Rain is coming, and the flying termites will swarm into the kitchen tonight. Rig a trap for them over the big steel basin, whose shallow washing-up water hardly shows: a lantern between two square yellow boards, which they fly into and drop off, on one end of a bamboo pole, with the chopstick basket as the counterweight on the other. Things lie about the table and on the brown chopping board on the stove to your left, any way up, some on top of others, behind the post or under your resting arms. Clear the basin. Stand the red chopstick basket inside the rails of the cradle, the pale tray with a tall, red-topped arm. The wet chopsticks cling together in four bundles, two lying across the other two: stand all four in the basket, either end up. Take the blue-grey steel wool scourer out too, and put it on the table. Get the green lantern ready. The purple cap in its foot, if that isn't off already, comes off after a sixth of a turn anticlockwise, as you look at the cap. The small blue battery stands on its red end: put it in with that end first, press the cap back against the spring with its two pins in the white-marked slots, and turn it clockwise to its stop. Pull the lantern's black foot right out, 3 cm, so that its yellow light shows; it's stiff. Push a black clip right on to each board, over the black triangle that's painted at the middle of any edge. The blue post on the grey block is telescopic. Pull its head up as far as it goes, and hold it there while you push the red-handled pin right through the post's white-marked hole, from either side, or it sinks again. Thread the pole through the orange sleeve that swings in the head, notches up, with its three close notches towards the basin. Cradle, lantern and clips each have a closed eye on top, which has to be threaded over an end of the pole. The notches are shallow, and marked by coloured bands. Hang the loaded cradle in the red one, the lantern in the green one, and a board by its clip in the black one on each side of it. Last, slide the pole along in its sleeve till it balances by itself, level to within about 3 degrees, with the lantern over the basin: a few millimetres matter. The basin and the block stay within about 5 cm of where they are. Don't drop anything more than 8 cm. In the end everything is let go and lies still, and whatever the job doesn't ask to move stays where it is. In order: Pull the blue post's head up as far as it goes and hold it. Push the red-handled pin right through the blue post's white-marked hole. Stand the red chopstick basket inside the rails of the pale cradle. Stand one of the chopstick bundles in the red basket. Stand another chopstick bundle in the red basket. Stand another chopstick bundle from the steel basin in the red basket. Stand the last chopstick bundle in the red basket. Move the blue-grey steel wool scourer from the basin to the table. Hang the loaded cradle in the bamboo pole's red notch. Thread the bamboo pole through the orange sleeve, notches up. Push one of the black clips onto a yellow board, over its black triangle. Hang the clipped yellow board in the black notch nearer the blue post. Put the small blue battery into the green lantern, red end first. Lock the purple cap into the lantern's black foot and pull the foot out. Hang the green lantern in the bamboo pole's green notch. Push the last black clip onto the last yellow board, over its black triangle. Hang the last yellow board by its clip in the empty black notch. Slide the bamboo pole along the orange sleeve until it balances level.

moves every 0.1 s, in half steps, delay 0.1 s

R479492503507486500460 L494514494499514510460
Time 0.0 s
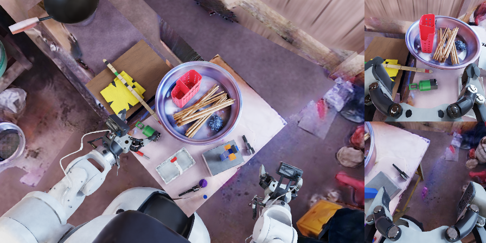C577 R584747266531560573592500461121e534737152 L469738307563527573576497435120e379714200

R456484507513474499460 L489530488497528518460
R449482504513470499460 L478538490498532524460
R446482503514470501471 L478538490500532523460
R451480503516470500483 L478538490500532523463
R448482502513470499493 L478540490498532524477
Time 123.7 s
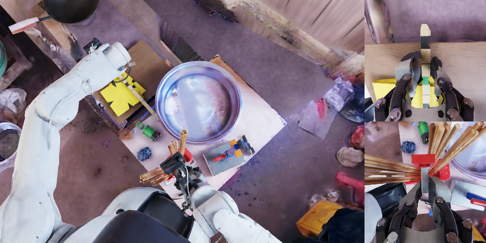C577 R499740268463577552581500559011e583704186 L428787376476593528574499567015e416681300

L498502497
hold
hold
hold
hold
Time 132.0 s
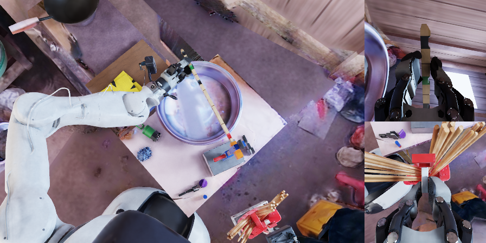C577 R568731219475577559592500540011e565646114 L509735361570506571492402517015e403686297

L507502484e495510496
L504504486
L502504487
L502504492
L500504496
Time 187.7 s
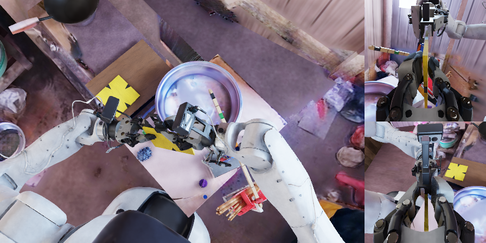C577 R488687289409535522530520593021e583674207 L483701289590460484474479406006e366708251

hold
hold
R504498500500504500490
R508498498501506502490
R505498497
hold
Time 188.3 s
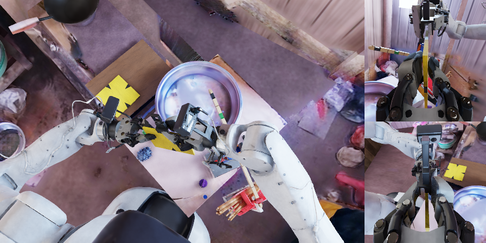C577 R489687289409534524532520593021e584675206 L483701289590460484474479406006e366708251

hold
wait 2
R498502501502500503490
R498504501502500508490
R497506499503500510490
R497504502503500510490
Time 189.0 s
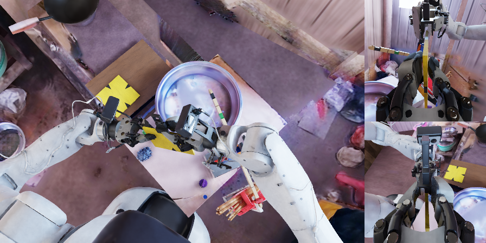C577 R488687289408531525532520593021e584676205 L483701289590460484474479406006e366708251

R499508498503498505490
R501512497
R502514496
R502514496
R503516494
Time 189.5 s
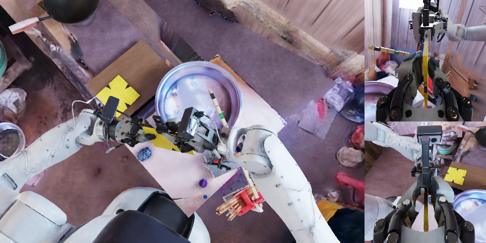C577 R488690289407527525531519593021e584679204 L483701289590460484474479406006e366708251

R503516494
R501514495
R502516496
R501520495e499520494
R503522494e499520494
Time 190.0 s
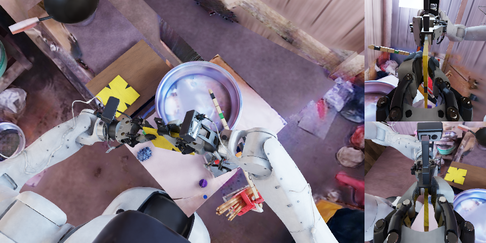C577 R489692288407526525531519593021e585681203 L483701289590461484474479406006e366708251

R501518495 L498496501
R501508497
R499506498
R500506500
R500506500
R500504500
R500504500
R502504499
R502504499
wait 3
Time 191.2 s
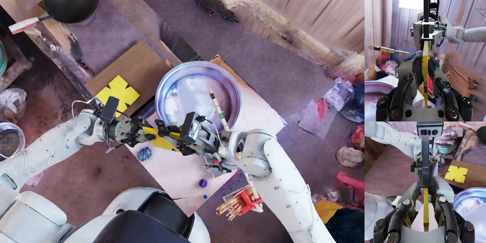C577 R489694288407527525530519593021e584683203 L483701289590460484474479406006e366708251

hold
R500502500500500500520
R500502500500500500520
R500502500498500501517
R498488501 L502508496
R498490501 L502508496
R498492501 L501506497
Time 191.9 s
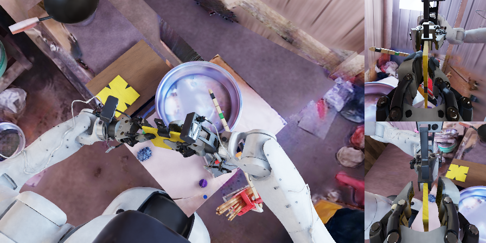C577 R489695288407527524530520593039e584683202 L483700289590460484474480406006e366708251

R498494501 L502504499
R498496501
hold
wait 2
R528492493
R556484484
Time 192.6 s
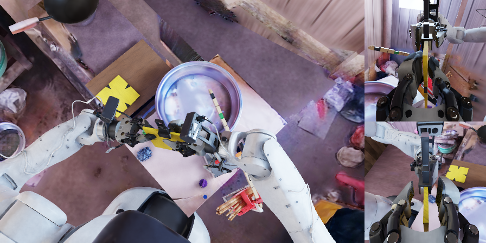C577 R490694287407527524529520593039e585682201 L483701289590460484474479406006e366707251

R553486488 Le489474525
R551486489498506497500 Le486466531
R559484482496510493500 L500502496
R567482485495512491500 L500500500
R566480483491514489500e518488455 Le490470527
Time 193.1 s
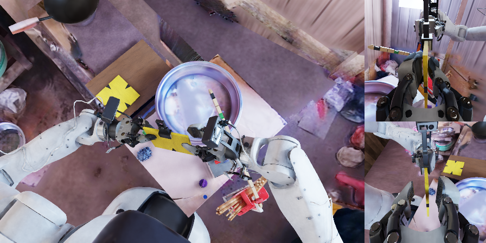C577 R504690284409530528535522591039e589679193 L484701289590460484474479406006e365704254

R568480482490518487500e516488452 Le489464534
R569476479491518489500 L499504498
R545484486493512492500
R546484488492512491500 L494510526499492505495
R557484483489514488500 L490518554496484509495e486456529
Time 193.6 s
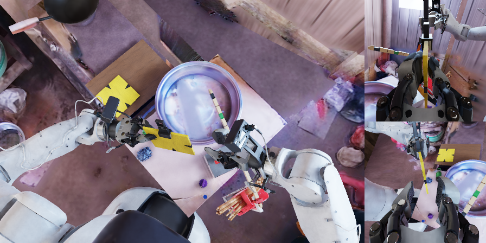C577 R519685279416541537549526583039e593674182 L483701290591461486476478405006e364700258

R572478482490518487500 L488522567495480512495e486456529
R549482488495514491500 L492516542497488511495
R546484488493514492500 L496518541499488510495
R556484482490514490500 L499522554502482511495
R572476482490518487500 L498524565502480511495
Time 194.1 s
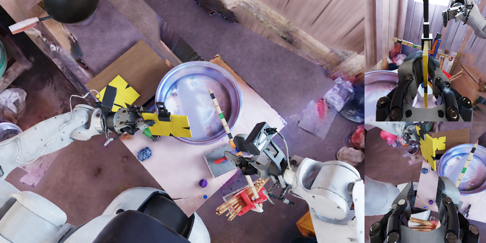C577 R534681275426552543562528573039e595670175 L482707304595470500492474404006e363696261

R550482490494514490500 L498514545501486506495
R520490495498506497500e500504496 L515518542506484506495
Re501508502 L530530548508480507495
R500504500 L534530552508478507495
R500504500 L537530553510478506495
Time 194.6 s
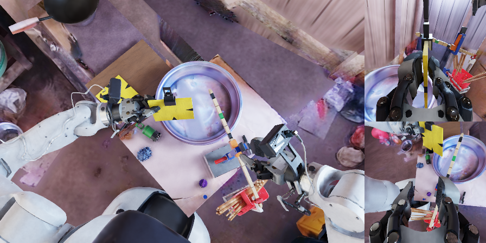C577 R540678274431555546567527569039e595668172 L486713315596476512507478403006e366701261

R500504500 L539528552513476506495
R500504500 L535524545510478506495
R500504500 L547516530510480506495e541544495
L556512521513480506495e546546492
L555504515512482505495
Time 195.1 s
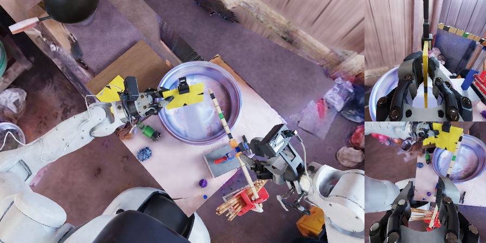C577 R540679274431555546567527569039e595668172 L498721326593482531529489405006e376712261

L533498509508490502495
L528498505506492503495
L529500506507490505495
L531498501508492502495
L525496499507494500495
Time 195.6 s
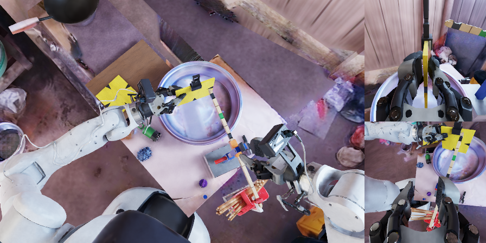C577 R540679274431556546567527569039e595668172 L506722328591484538538495408006e383718260

L519498501505494501495
L516498500505496501495
L514496501505496501495
L514498501505496501495
L514498501505496501495
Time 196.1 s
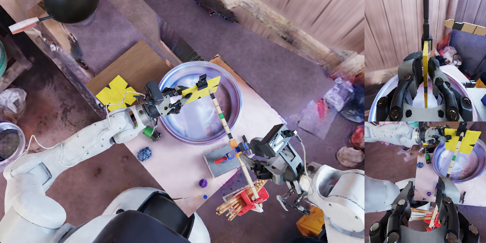C577 R540679274431556546567527569039e595668172 L510722328589484542542498409006e386720260

L512498500
L504496500
hold
Le502502499
Le502502499
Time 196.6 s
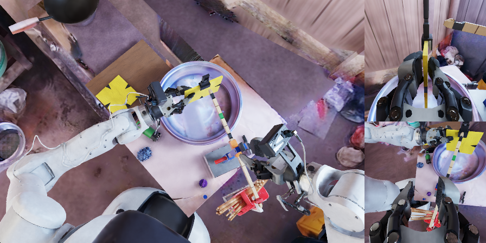C577 R540679274431556546567527569039e595668172 L512723328589485543543499410006e388721260

L498496501
hold
hold
hold
hold
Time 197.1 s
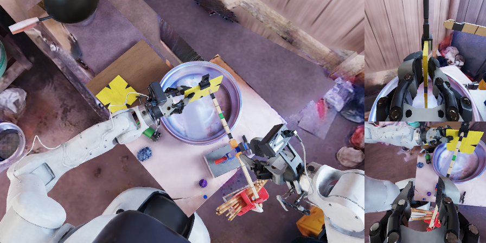C577 R540679274431556546567527569039e595668172 L511722329589484543543500410006e388722260

L507514489
L513528479502502499495
L515532470
L514528471
L511516475
L511510475
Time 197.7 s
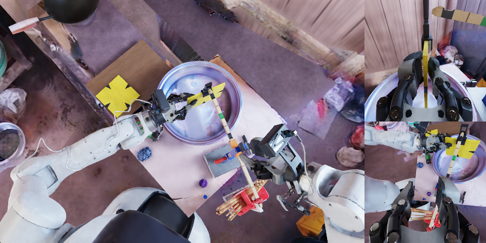C577 R540679274431556546567527569039e595668172 L514728323589483542543501410006e390723258

L511506475
L514504471
L518508462
L522510453e513518470
L524512445e514520464
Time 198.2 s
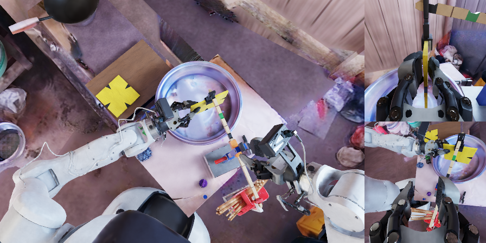C577 R540679274431556546567527569039e595668172 L518730316589483542542502409006e391725254

L521510449
L521510449
L525512447
L525512447
L525510447
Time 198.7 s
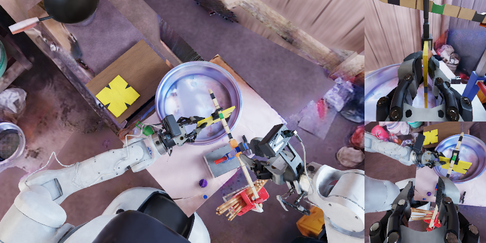C577 R540679274431556546567527569039e595668172 L523733304589483542543501410006e394728248

L523510448
L523510448
L515506466e513510474
L513506470e513508474
L512506472
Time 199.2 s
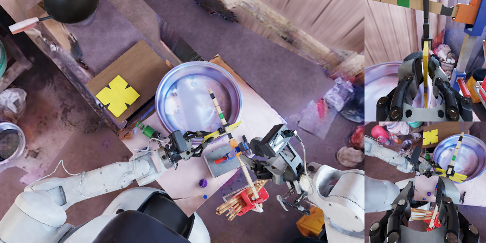C577 R540679274431556546567527569039e595668172 L527735294589483542542501409006e396730243

L513506470
L509504479
L507504484
L507504484
L508504482
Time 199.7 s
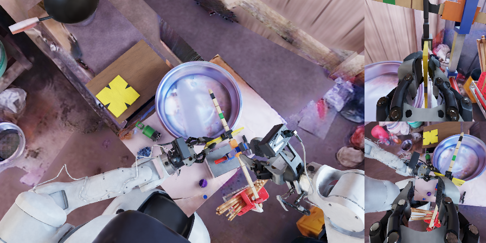C577 R540679274431556546567527569039e595668172 L529736289589483542543501409006e398731240

L507504484
L504508491
L502514496
L501514497
L501508497
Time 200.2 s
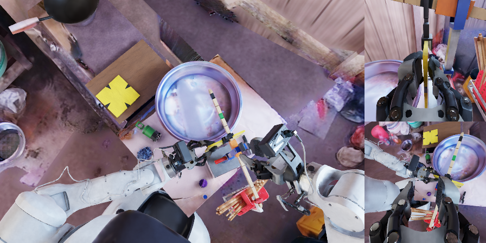C577 R540679274431556546567527569039e595668172 L530737287589483542543501410006e399732239

L501506497
L502506496
L502506496
L502506496
L501504497
hold
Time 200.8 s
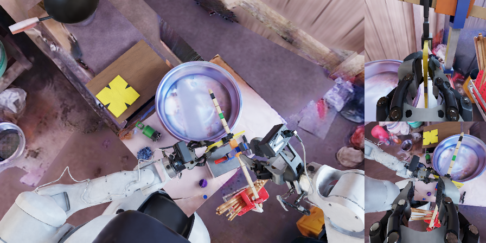C577 R540679274431556546567527569039e595668172 L530738287589483542543500410006e399732239

hold
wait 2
L500494500
L500488500
L500484500
L499482503
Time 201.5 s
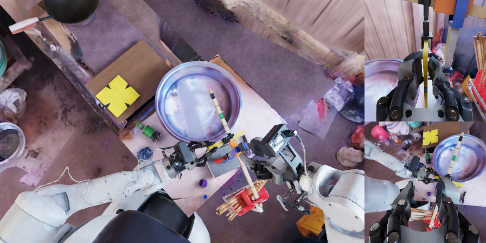C577 R540679274431556546567527569039e595668172 L530737286590484542542500409006e399732239

L498484504
L498486504
L498488504
L499490505
L499492505
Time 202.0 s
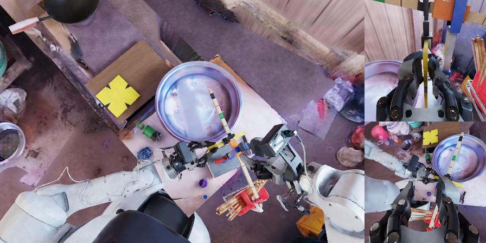C577 R540679274431556546567527569039e595668172 L531736286590484541542500409006e398732239

L497492506
L497492506
L499492505
L499494505
L499494503
L499496503
hold
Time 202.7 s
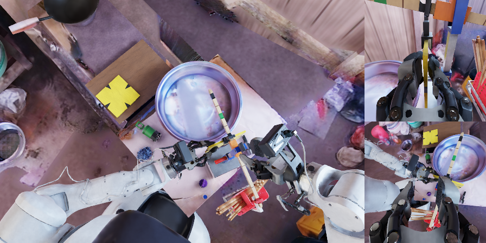C577 R540679274431556546567527569039e595668172 L530736287589484542542500409006e398732239

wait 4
L500496500
L500494500
L500494500
L500494500
L500494500
L500494500
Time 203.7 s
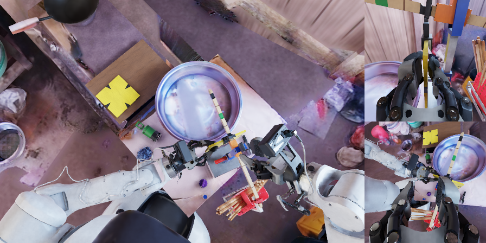C577 R540679274431556546567527569039e595668172 L530735287589484542542500409006e398731239

L500496500
L500496500
L500496500
L500496500
L500496500
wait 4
L500504500
L500508500
L500512500
L502514499
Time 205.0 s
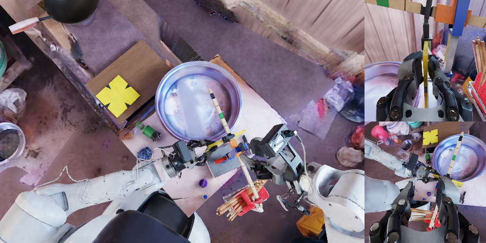C577 R540679274431556546567527569039e595668172 L530735287589483542543500410006e398731239

L502516499
L500520500
L502518499
L502518499
L502516499
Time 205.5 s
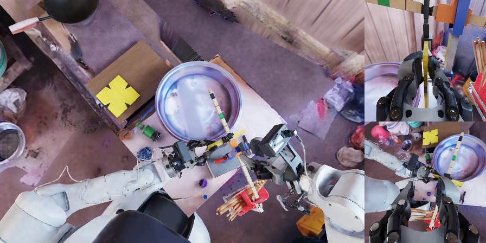C577 R540679274431556546567527569039e595668172 L530735287589481542543500410006e398732239

L502516499
L502516499
L502516499
L499512498
L499508498
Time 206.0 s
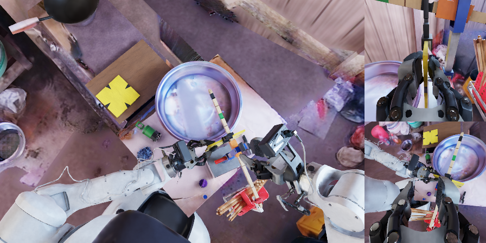C577 R540679274431556546567527569039e595668172 L530736287589483542543500410006e398732239

L499506498
L499504498
hold
hold
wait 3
L500500500501500497525
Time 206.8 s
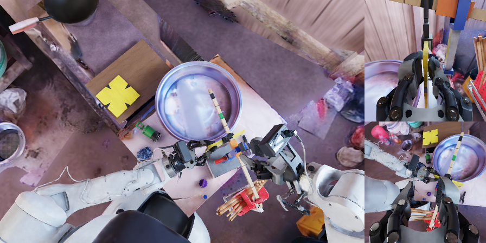C577 R540679274431556546567527569039e595668172 L530737287589483542542500409006e398732239

L500500500501500497525
L503502501500500500519
hold
hold
hold
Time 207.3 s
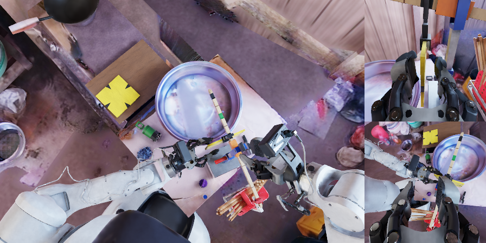C577 R540679274431556546567527569039e595668172 L530737287589483542542500409029e399732239

hold
hold
hold
hold
hold
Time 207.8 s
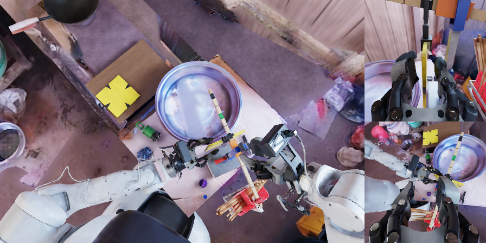C577 R540679274431556546567527569039e595668172 L530737287589482542542500409029e399732239

hold
hold
hold
hold
hold
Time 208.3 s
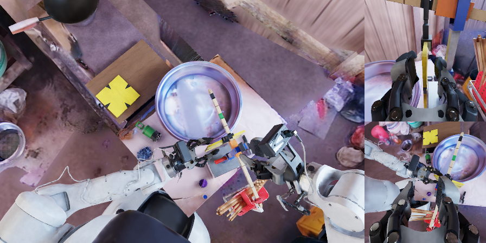C577 R540679274431556546567527569039e595668172 L530737287589482542542500409029e399732239

hold
hold
hold
hold
hold
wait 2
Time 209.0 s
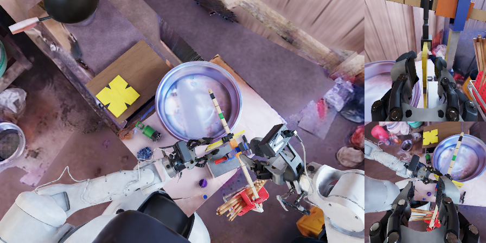C577 R540679274431556546567527569039e595668172 L530737287589482542542500409029e399732239

hold
hold
hold
hold
hold
hold
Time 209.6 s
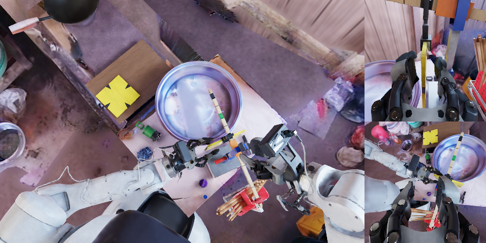C577 R540679274431556546567527569039e595668172 L530737287589482542542500409029e399732239

hold
hold
hold
hold
hold
